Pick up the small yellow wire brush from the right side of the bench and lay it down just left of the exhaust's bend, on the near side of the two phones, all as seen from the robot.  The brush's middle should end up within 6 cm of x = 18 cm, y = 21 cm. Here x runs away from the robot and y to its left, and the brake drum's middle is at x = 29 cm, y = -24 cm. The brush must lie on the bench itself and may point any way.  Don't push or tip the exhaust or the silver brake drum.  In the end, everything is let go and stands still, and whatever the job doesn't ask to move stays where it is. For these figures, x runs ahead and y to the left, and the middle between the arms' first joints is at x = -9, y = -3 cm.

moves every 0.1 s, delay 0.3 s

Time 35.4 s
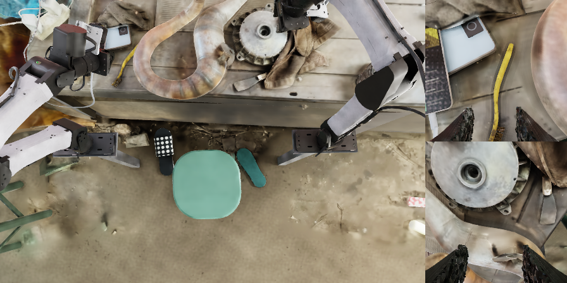C579 R544675364488598518513519403045 L416695353519578560594503466036

L502499500
L502499501
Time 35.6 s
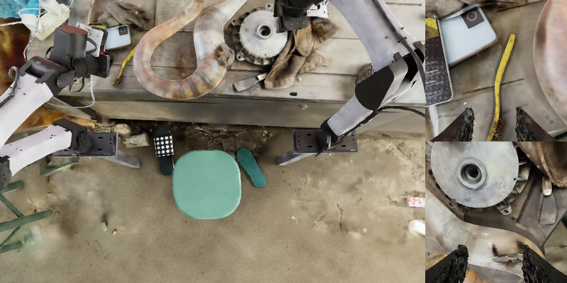C579 R544675364488598518513519403045 L416696352518579559594503466036

L501499501
hold
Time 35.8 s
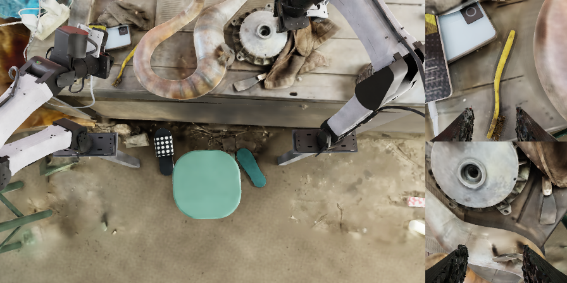C579 R544675364488598518513519403045 L416696351518580558594503466036

hold
hold
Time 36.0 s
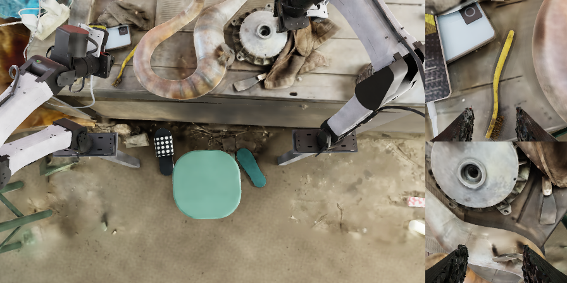C579 R544675364488598518513519403045 L416696351518580557594503466036

hold
hold
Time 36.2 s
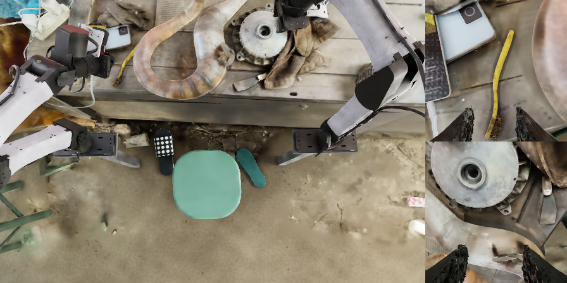C579 R544675364488598518513519403045 L416696351518580557594503466036

hold
hold
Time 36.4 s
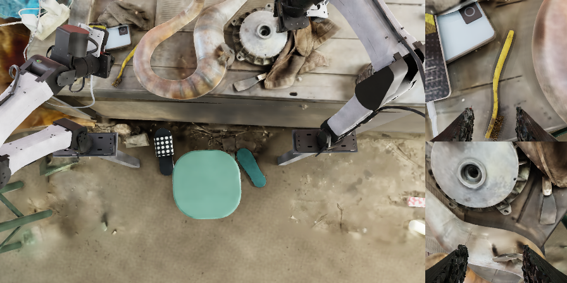C579 R544675364488598518513519403045 L416696351518580557594503466036

hold
hold
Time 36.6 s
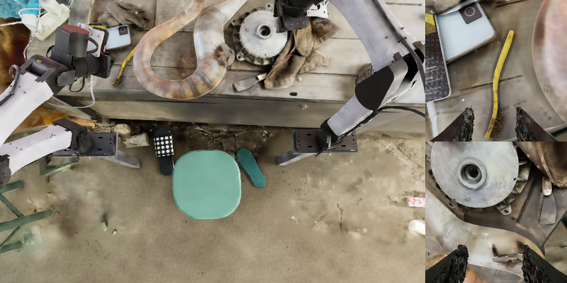C579 R544675364488598518513519403045 L416696351518580557594503466036

hold
hold
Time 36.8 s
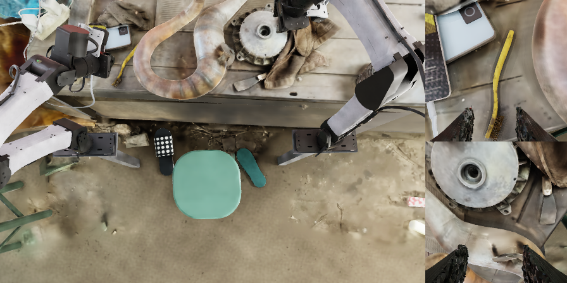C579 R544675364488598518513519403045 L416696351518580557594503466036

hold
hold
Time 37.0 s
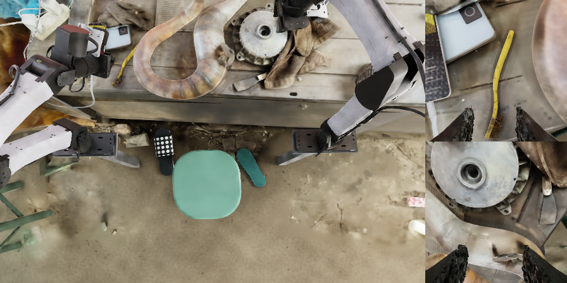C579 R544675364488598518513519403045 L416696351518580557594503466036

done
